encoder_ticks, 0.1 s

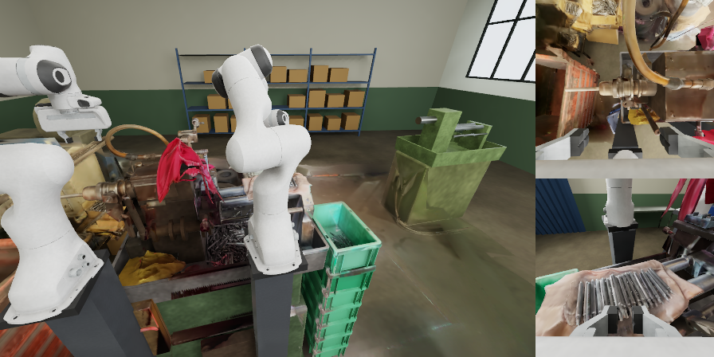R joints 20 46 -42 -107 27 96 -153, 453 -454 88, -61 25 -75, 35 94 2, 15. L joints 0 -39 0 -159 0 120 45, 326 307 320, -1 0 -100, 0 -100 0, 78. Camera -572 -175 570, 86 -19 -47, -22 -98 0
2272,2566,1572,835,2354,3141,306,15,2046,1606,2045,239,2048,3411,2555,78

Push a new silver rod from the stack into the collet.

2201,2591,1642,892,2235,3185,246,16,2046,1606,2045,239,2048,3411,2555,78
